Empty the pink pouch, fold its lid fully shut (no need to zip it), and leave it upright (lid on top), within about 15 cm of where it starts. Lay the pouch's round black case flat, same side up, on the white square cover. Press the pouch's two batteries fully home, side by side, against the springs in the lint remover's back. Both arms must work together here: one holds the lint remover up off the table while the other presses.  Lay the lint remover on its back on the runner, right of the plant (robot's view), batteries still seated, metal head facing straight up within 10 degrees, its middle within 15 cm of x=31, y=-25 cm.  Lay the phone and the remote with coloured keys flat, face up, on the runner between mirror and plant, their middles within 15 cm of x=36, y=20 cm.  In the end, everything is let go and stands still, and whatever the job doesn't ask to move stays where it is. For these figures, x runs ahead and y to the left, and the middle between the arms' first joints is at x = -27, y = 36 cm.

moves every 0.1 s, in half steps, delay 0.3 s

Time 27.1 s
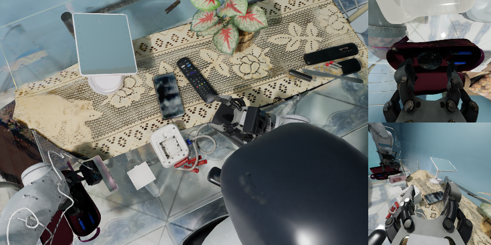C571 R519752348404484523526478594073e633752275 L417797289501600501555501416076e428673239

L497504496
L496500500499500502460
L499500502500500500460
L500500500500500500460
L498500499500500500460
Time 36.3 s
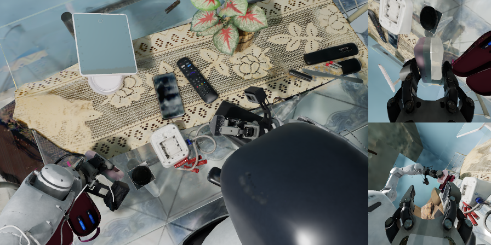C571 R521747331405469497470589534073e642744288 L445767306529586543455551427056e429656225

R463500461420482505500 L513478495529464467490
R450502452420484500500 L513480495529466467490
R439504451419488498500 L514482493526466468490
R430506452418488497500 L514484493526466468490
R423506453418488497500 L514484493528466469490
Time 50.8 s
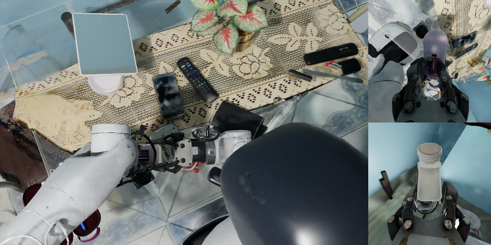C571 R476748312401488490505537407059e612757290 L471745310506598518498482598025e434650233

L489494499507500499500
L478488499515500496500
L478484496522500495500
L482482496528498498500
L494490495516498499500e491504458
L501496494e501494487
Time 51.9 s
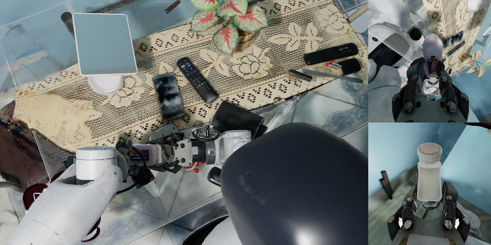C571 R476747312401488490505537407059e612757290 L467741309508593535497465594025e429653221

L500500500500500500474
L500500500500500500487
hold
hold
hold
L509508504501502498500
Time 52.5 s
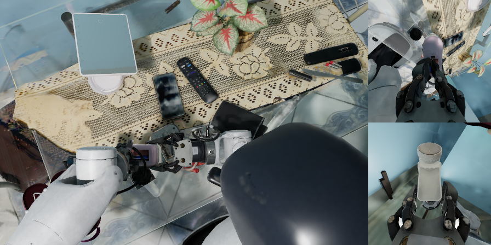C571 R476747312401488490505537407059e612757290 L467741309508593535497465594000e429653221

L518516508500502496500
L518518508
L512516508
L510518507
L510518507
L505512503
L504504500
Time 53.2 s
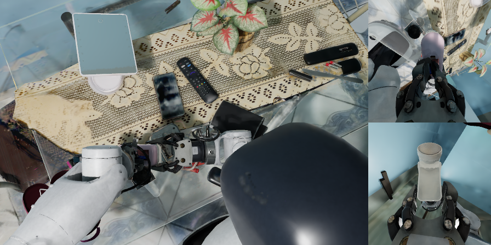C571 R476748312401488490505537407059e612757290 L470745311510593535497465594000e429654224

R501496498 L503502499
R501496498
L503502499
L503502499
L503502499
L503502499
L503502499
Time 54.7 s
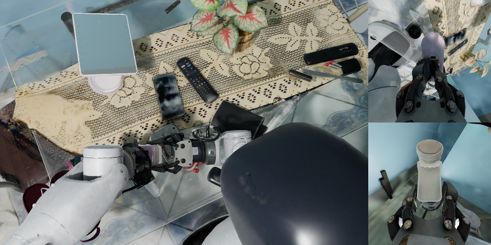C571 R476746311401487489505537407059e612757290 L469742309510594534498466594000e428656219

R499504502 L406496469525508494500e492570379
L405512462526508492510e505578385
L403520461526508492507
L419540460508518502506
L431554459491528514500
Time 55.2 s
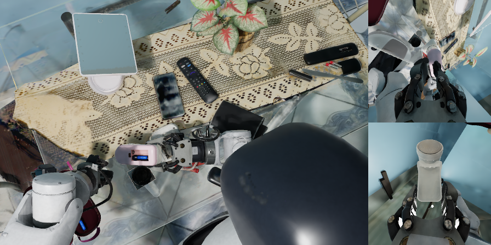C571 R476747312401488490505537407059e612757290 L446739301516584552507447584013e425667196

L449568458476538522500
L458580458467544529500
L467590458465548532500
L470598455464548534500
L475600451463546531500
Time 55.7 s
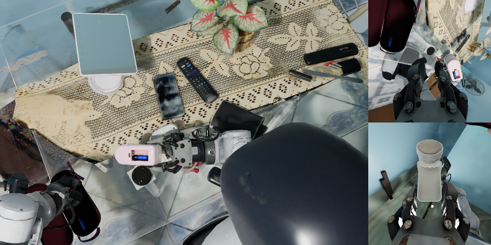C571 R476747312401488490505537407059e612757290 L431753291518591538539458582019e426671193

L476598451463546531500
L476598451463546531500
L477598454463548531500
L487560472478528518500
L499522488492508503500
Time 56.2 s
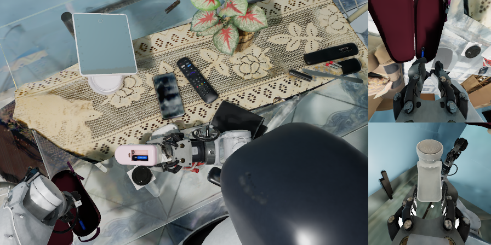C571 R476747312401488490505537407059e612757290 L423777280497600504578500562019e425663216

hold
hold
hold
hold
L502530501
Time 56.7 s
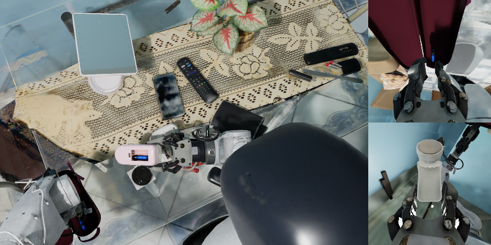C571 R476747312401488490505537407059e612757290 L422785276490599495585512552019e426665228

L503562504501504498500
L504566500
L502552496
L502538501
L502528501
L502514501
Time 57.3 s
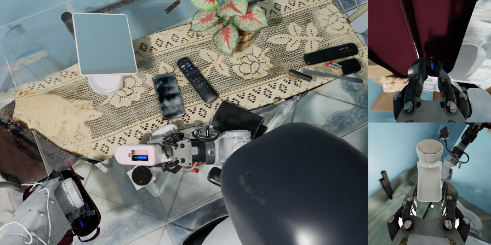C571 R476747312401488490505537407059e612757290 L422796277490599495586511550019e426670232

L502504501
L501500503503498499481
L501500503503498499481
L502500501500500500488
L502500501500500500488
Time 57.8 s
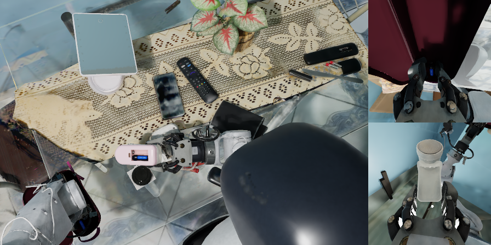C571 R476747312401488490505537407059e612757290 L422800277490599496586511550013e426672234

L502500501500500500488
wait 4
L500458500
L500414500
L499394513508510502490
L504396515512520503490
L513400519522540506490
L519402526531560510490
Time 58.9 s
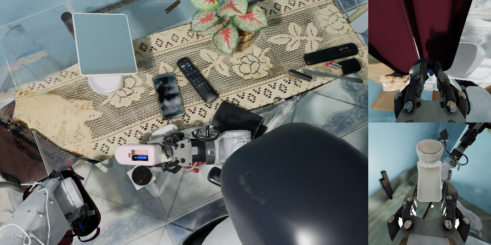C571 R476747312401488490505537407059e612757290 L423787277490599497587510548013e427665227

L525402523532564508490
L526402525532562508490e512482384
L523400526533562509490e514500381
L527402528534562507490
L528406529533562509490
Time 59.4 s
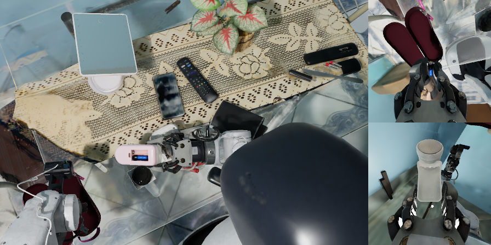C571 R476747312401488490505537407059e612757290 L427762283489596526599512501013e430652206

L535412530533562509490
L545424532534562503490
L554434532533562496490
L563450534528560487490
L571458538526560481490
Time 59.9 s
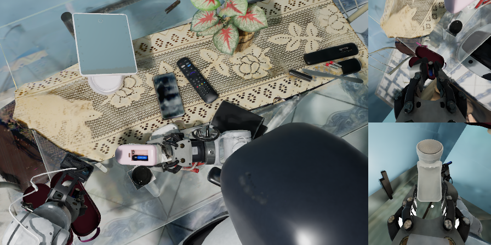C571 R476747312401488490505537407059e612757290 L438740290509583555582525449013e432655186

L581468540528562478490e462572529
L588476539528560478490e471504571
L594486535524562478490
L595492533523566480490
L582504532517550483490
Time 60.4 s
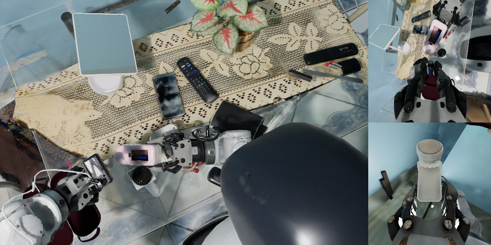C571 R476747312401488490505537407059e612757290 L459728299555561557547534419013e428665190

L572516529510534489490
L541514517504518495490
L511508505
hold
hold
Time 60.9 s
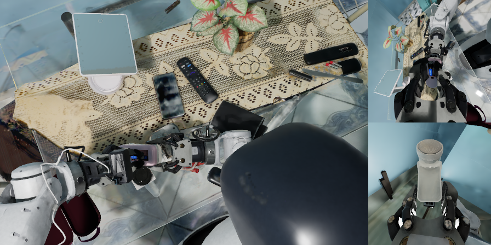C571 R476747312401488490505537407059e612757290 L478727306581545537517542411013e426659213

hold
L498522510
L499544517
L499550517
L498542514
L499532513
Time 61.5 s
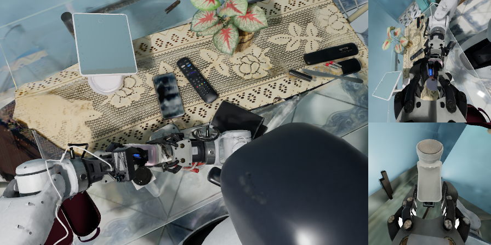C571 R476747312401488490505537407059e612757290 L478732308581545538517543411013e426660217

L498526510
L499514506
L499506502
hold
hold
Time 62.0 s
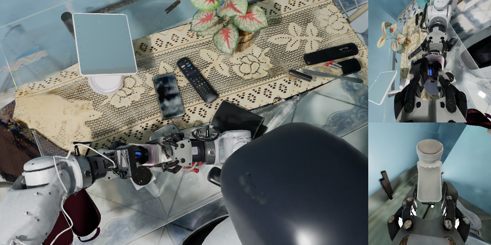C571 R476748312401488490505537407059e612757290 L477739311581545537517543411013e426663224

L499504502
L498508504
L499506502
hold
hold
hold
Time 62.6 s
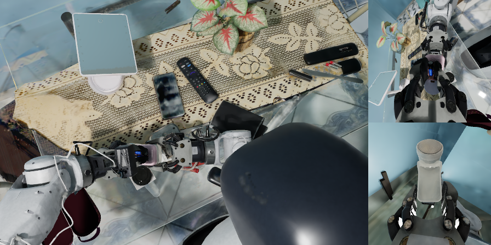C571 R476748312401489490505537407059e612757290 L477739312581545537517543411013e426663225

hold
L494504499
L485504499499500502490
L484508501500496509490
L486512502499494515490
L493512501498490528490
L496514505498484541490
L495506502500488529490
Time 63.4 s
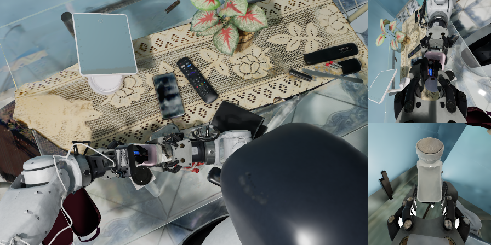C571 R476747312401488490505537407059e612757290 L476741312578549538516544411013e426662224

L494500499500496509490
L491502500
L491504500
L491504500
L493504501
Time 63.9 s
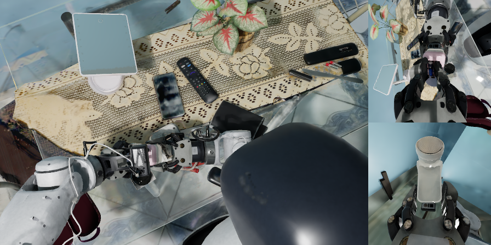C571 R476748312401489490505537407059e612757290 L477742313566562542514546412013e427658221

L493504501
L491504500
L491504500499500497490
L493506501501502494490
L490506502
L490506502
L491506500
L491506500
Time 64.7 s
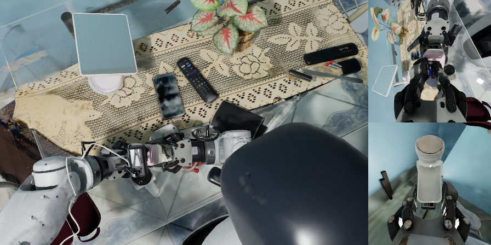C571 R476748312401488490505537407059e612757290 L477742312569559542514545412013e427659221

L491506500
L491504500
L493504501
L493506501
L491506500499498502514
L491504500499498502514
L493504501499498502511
L497502501
hold
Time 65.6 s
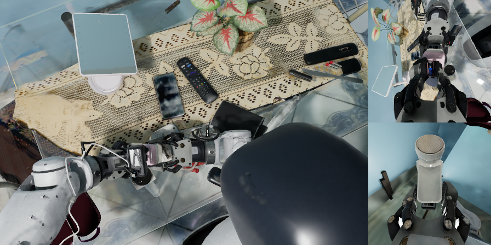C571 R476747312401488490505537407059e612757290 L476742313568560542514545412023e427659222

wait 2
L500492496495504502500
L502482492488510503500
L502474492485516504500
R500506504 L498470495484518506500
R500506504 L496480500491510505500
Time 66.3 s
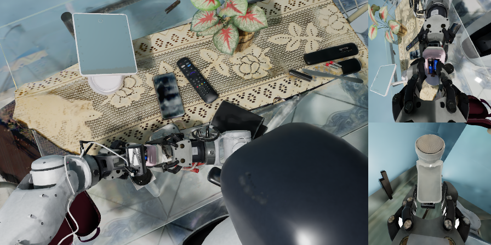C571 R476747311401488489505537407059e612757290 L476741311569563536511541409025e427657223

R500506504 L497490505
R501506503 L500496500
hold
hold
hold
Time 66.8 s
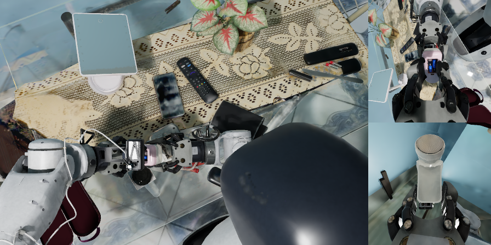C571 R476747312401488490505537407059e612757290 L475738310569567526503534406025e430654227

hold
L500498500500500500475
L500500500500500500475
L500500500500500500487
hold
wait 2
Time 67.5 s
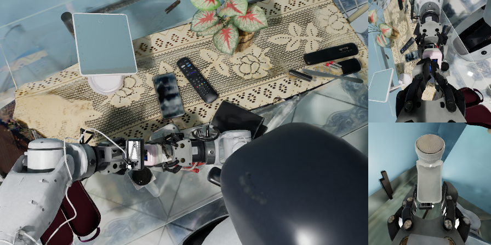C571 R476747312401488490505537407059e612757290 L475738311569567526503534406000e430654227

L500510504
L501522507
L503524508
L505520509
L505518509
L507518508
L504510506
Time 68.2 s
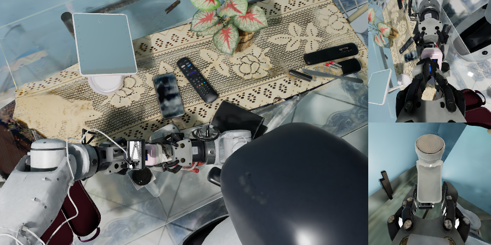C571 R476748312401488490505537407059e612757290 L476742312570567526503534406000e430655229

L501502503
R499496497
R499496497
R499496497
R498496499
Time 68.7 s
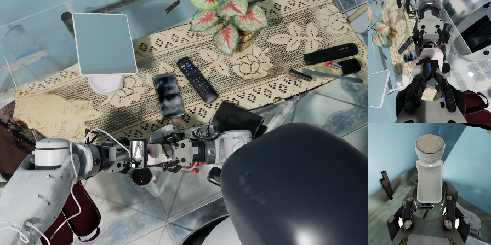C571 R476748312401489490505537407059e612757290 L477744313569567526503534406000e430656230

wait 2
L491482496500500500515
L479464488500500500515
L472454485501500498526
R502506501 L473454483500500500518
R502506501 L482472492500500500510
R502506501 L492490498
R502504501
R502504501
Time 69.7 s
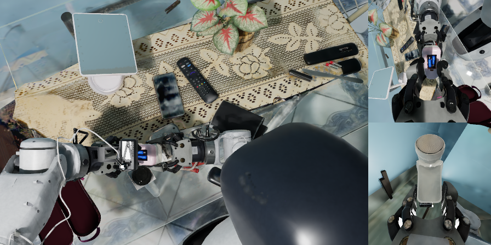C571 R476747312401488490505537407059e612757290 L472734310570567526502534406029e430654225

hold
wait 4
R532502535532510480490 L472496494499484497500
R565502568563520459490 L443490484497470496500
R582488585576522456490 L418508481497450492500
R581484578576520456490 L408524484496436489500
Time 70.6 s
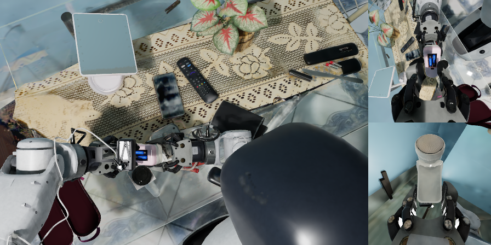C571 R478749314400496492506544410059e616755293 L469734309569566528507533406030e429654220

R584488575573520457490 L405536477493432488500e494526413
R589488570572518459490e559454525 L406532480495432487500e498528420
R597492566559498459490e568432534 L404534479494432489500
R607494563542480458490 L406534480494432489500
R616492574540478457490 L408534479494432489500
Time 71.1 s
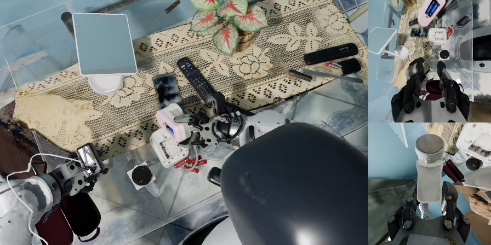C571 R500750336409534522522587455059e634741303 L445740305549563560559526424030e426661201

R619492571541478460490 L410536475495432487500
R620496565541478460490 L416538472493438481500
R622498566540478457490 L420542467490444475500
R622498566538478456490 L418548457483454461510
R623498568537480458490 L419554451480462449510
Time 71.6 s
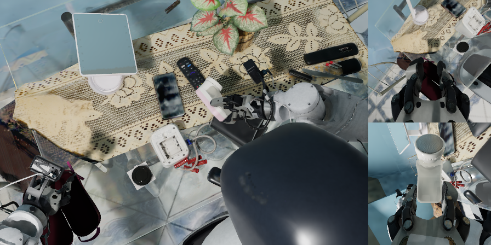C571 R530750350422559521559580495059e652713310 L420751298514564576596512473030e427672185

R623502568537480458490 L418558448481462447512e518660471
R623508567538478456490 L424568440475466449508e524694472
R618516569538478456490e491394482 L416578421473458434511e532718475
R616522572536480455490e485416491 L395588404469450426508e534732494
R609534578530504465490 L392598396466446418511e535746521
